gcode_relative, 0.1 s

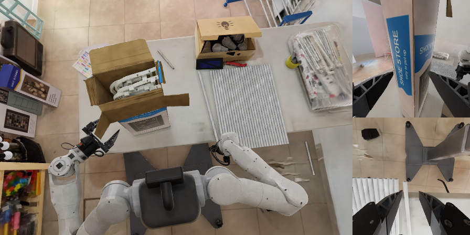R 163 -302 66, 2 1 -100, -1 100 1, 37. L 311 223 367, 61 -77 -18, -78 -62 0, 80. Camera 84 -41 1325, 23 -3 -97, -15 -99 0

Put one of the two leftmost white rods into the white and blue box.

T1 G91 G1 X-0.3 Y0.2 Z-0.1 A0.0 B0.1 C0.3 S36.2
T2 G91 G1 X0.1 Y0.3 Z-0.6
